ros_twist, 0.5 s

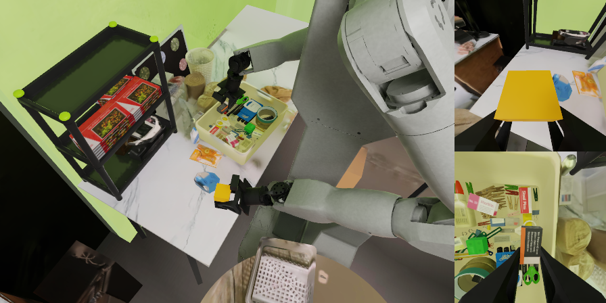R 434 -140 113, 17 21 -96, 97 -21 12, 32. L 251 263 126, 87 22 -44, 25 -97 1, 50. Camera 47 654 1022, 25 -52 -82, -90 -44 0

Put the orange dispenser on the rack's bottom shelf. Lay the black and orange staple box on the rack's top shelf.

right_twist: {linear: {x: 0.019, y: 0.069, z: 0.069}, angular: {x: 0.12, y: -0.03, z: 0.07}}
right_gripper: {position: 0.021}
left_twist: {linear: {x: 0.055, y: 0.011, z: -0.005}, angular: {x: 0.01, y: -0.06, z: -0.03}}
left_gripper: {position: 0.040}
